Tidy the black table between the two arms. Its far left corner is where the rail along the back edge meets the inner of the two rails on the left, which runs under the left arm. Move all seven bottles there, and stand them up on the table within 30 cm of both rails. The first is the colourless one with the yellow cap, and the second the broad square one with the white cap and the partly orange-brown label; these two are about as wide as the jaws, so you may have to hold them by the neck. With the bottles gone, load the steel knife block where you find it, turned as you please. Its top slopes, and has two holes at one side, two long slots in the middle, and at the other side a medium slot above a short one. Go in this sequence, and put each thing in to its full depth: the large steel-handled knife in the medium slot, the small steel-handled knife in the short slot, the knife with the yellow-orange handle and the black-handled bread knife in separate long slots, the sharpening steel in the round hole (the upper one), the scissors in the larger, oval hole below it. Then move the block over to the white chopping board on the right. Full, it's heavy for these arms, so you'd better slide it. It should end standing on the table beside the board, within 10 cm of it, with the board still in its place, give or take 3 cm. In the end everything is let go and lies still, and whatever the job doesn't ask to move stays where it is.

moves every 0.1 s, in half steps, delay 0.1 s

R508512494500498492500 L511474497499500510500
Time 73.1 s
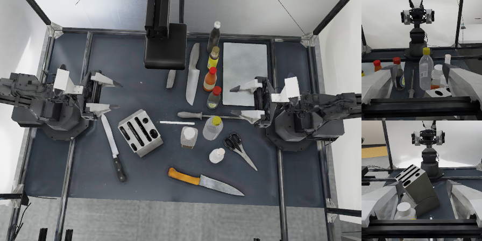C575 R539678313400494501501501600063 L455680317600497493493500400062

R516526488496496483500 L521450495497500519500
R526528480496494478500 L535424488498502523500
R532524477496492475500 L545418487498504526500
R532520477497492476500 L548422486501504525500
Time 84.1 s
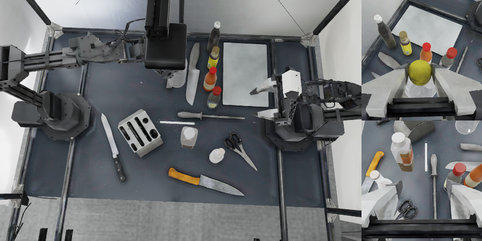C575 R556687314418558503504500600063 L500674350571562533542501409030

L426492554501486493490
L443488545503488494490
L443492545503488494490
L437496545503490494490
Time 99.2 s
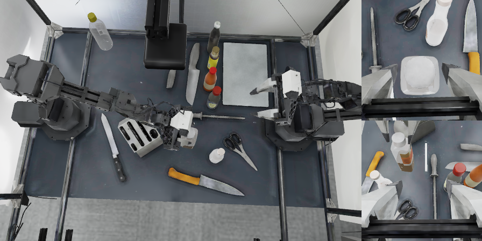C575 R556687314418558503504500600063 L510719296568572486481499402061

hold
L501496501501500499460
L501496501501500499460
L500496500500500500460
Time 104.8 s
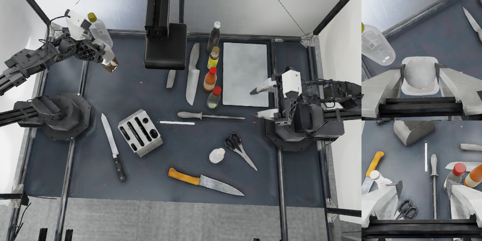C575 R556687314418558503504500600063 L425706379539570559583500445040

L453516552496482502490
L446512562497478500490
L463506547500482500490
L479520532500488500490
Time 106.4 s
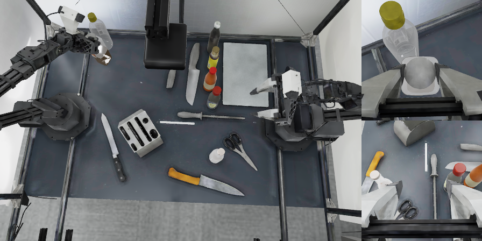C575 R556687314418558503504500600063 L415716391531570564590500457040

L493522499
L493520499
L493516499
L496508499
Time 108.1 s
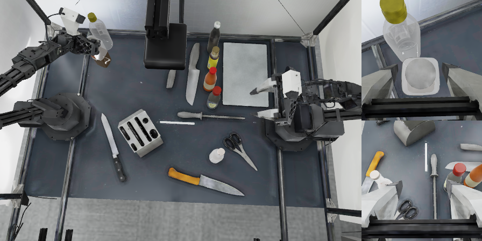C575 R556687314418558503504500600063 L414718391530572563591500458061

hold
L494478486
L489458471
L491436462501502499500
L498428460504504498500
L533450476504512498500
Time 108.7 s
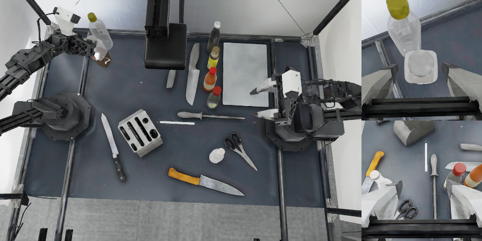C575 R556687314418558503504500600063 L412713387529572563591500458061

L566474493504518498500
L584486506504520498500
L588492510504520498500
L588492513506520497500
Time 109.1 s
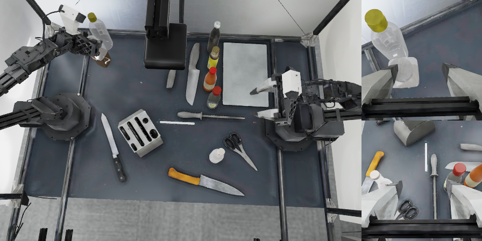C575 R556687314418558503504500600063 L421708385535571561587499451061

L590494514506520497500
L568494511506516497500
L568494511504514498500
L577492511504512498500
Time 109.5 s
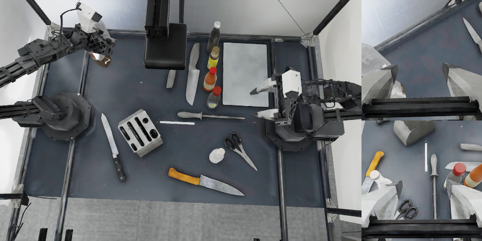C575 R556687314418558503504500600063 L434708387542570558582499443061

L590490509506514497500
L568492505504512498500
L568488508506510497500
L575488509503510497500
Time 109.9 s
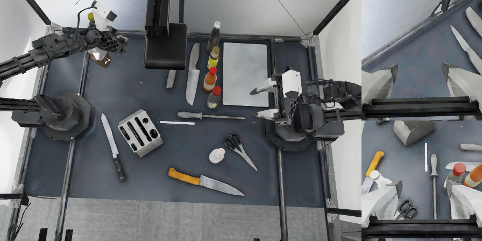C575 R556687314418558503504500600063 L447708388545569557579499438061

L590486509504512496500
L570488504504510498500
L570488504503508497500
L575486506504508498500
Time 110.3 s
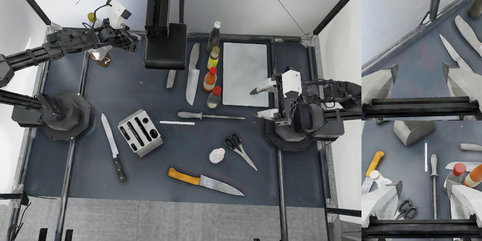C575 R556687314418558503504500600063 L457708390548568555576499435061

L587484506504508496500
L568486503504508498500
L567484504504508498500
L575484506504508496500
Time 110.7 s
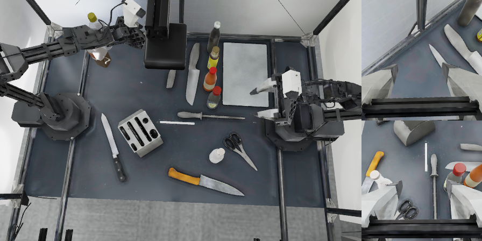C575 R556687314418558503504500600063 L471707392551567554573499432061

L587484506504510496500
L568484503504510496500
L568482503504512496500
L577480502504514496500
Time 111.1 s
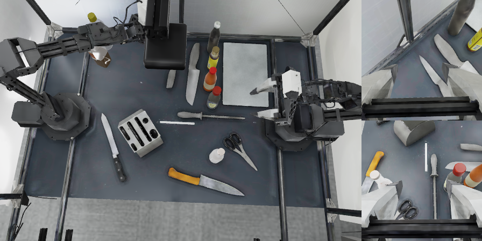C575 R556687314418558503504500600063 L483707393554567552570499429061

L589480503505516494500
L568480500505512494500
L568480500505514494500
L577476502507516493500
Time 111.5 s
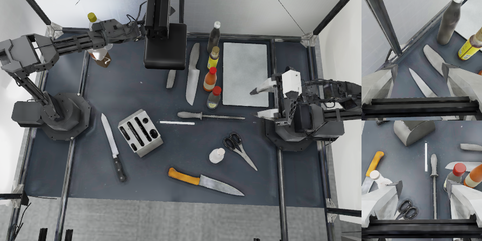C575 R556687314418558503504500600063 L494708394557566549566499425061

L589476503505520491500
L569474498505516491500
L568472500505516491500
L574472499505516491500
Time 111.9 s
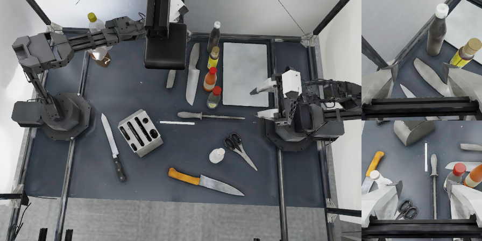C575 R556687314418558503504500600063 L506708396563564545558500419061

L574472499505516491500
L565472497504514493500
L544470494504510493500
L535474497504508493500
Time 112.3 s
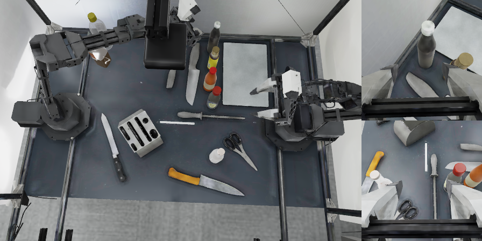C575 R556687314418558503504500600063 L518708397567562540551500414061

L531476499503506494500
L530478500503506494500
L525474499503504494500
L523474499505504494500
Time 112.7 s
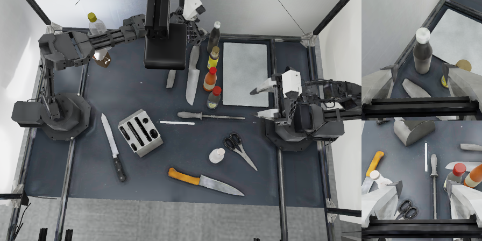C575 R556687314418558503504500600063 L523710398569562538549500413061

L521472498505504494500
L521474498505504494500
L522472496505504494500
L518468495504504493500
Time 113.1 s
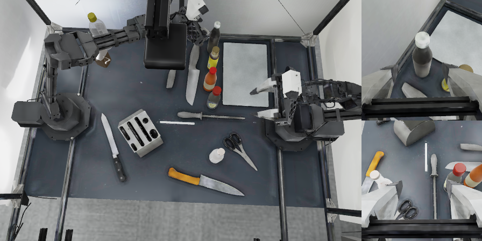C575 R556687314418558503504500600063 L525711400569561538548500412061

L512466492504504496500
L508466491504504496500
L507464493504504496500
L505464491504502493500
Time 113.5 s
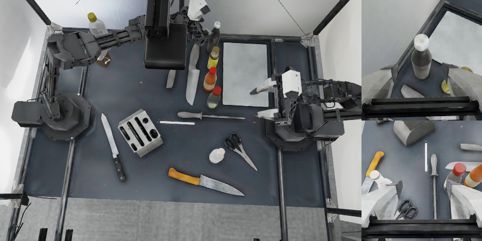C575 R556687314418558503504500600063 L526712400569562538548500412061

L505466491503502494500
L504468493503502494500
L501470496
L500472497
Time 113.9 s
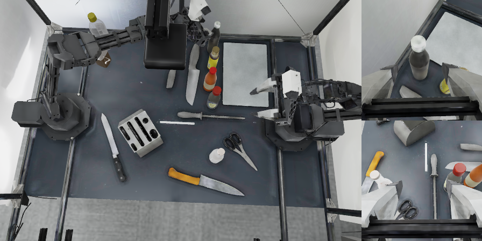C575 R556687314418558503504500600063 L527711399570561537547500412061

L500476497
L500486500
L500494500
hold
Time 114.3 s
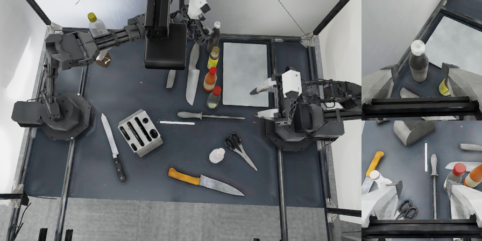C575 R556687314418558503504500600063 L527708399571560537547500412061

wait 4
L518514513
L534524523
L531536523
L526552521
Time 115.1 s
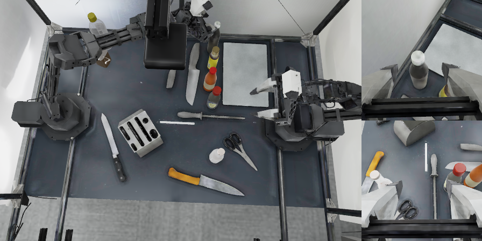C575 R556687314418558503504500600063 L531706400573557538546500411061

L524552522
L524552519
L518546516
L513542515
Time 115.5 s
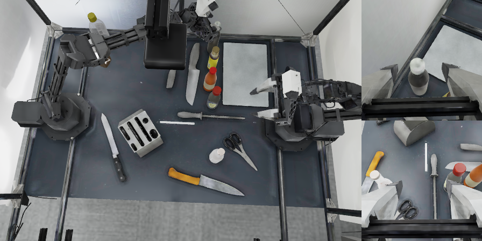C575 R556687314418558503504500600063 L535709403573557538546500411061

L512540514
L510542512
L510542512
L510544512
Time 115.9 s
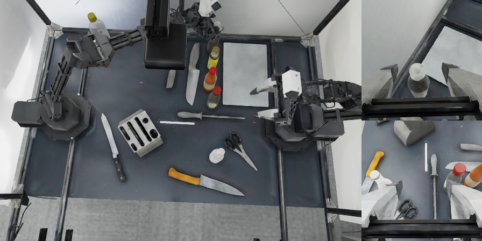C575 R556687314418558503504500600063 L538711404573557538546500411061

L510542512
L505538510
L500534508
L499532507
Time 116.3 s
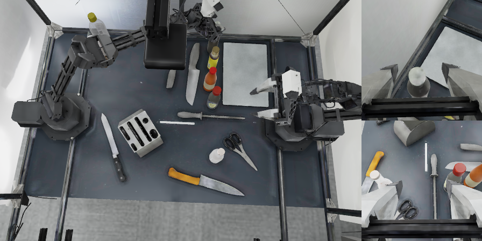C575 R556687314418558503504500600063 L539712405573557538546500411061

L497532506
L497530506
L497530506499498504460
L499526504499500504460
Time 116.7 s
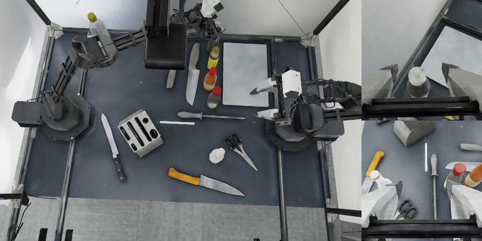C575 R556687314418558503504500600063 L540714405572558538546500411054

L496514504499498501460
L497506506500498500471
L496506504500498500477
L499508501499500501477
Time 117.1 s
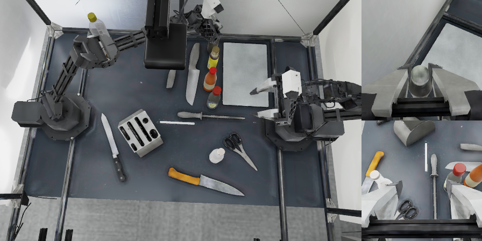C575 R556687314418558503504500600063 L540715405572559538546500411023

L499504501499500501478
L496506504
L497504503
hold
L497506503
L499504501
L499506501
hold
L500504500
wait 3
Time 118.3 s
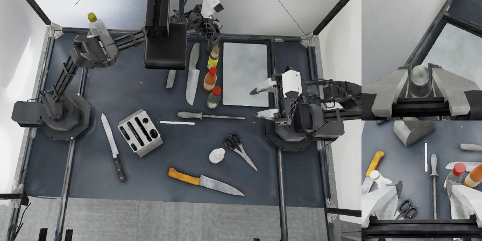C575 R556687314418558503504500600063 L539715406572559537547499411023

L500478500
L500452500
L479422502501496499490
L462398506504494496490
L438402509505490491490
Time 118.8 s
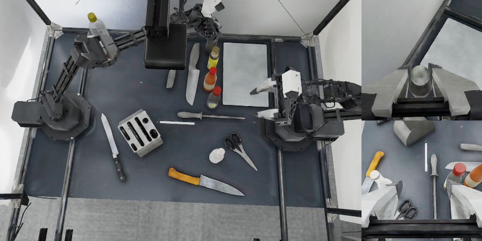C575 R556687314418558503504500600063 L537715406568563537547501412023

L421410509505486488490
L414426508506484487490
L436436504505488488490
L438442500505492488490
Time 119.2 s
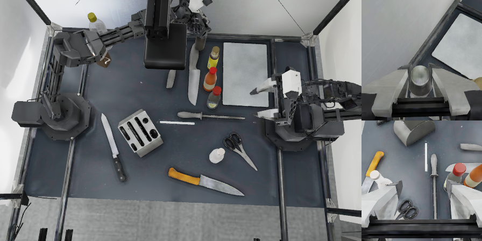C575 R556687314418558503504500600063 L525711408565563542554501416023

L431446499505492488490
L419446499505488488490
L436448502505490488490
L436450499507492490490
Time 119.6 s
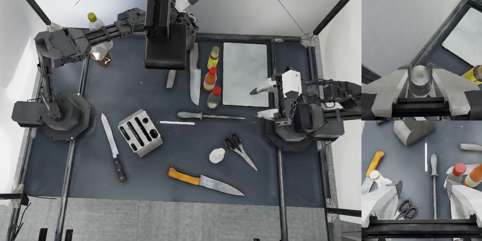C575 R556687314418558503504500600063 L513710409563563546558501419023

L432452497505494488490
L421452498507494490490
L439456499504494490490
L438458500505494491490
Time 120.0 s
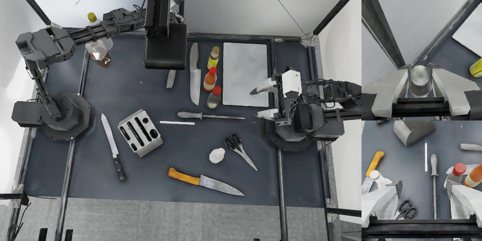C575 R556687314418558503504500600063 L500710409561563549562501421023

L432462495505494491490
L420462495505494491490
L439462499505496491490
L438466500505494491490
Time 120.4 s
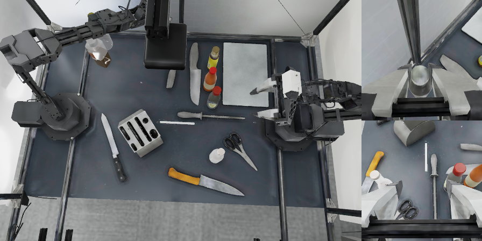C575 R556687314418558503504500600063 L488709409559562551564502423023

L432470497502492491490
L422470497502490491490
L439470499504492493490
L438472500505490491490
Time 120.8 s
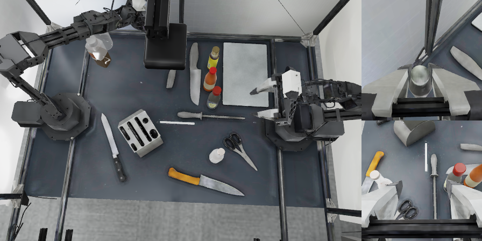C575 R556687314418558503504500600063 L476708410557562553568501426023

L433474499504488493490
L426474501504486493490
L445476501505488494490
L462492500505492494490
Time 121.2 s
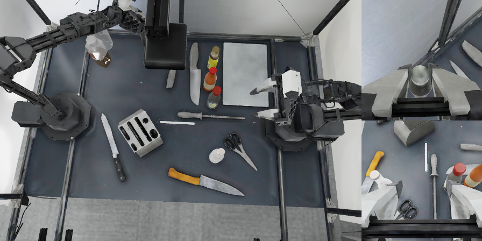C575 R556687314418558503504500600063 L465707410554562557572501431023

L473508497504494496490
L477512498503494494490
L484504499504496493490
L494500497504498493490
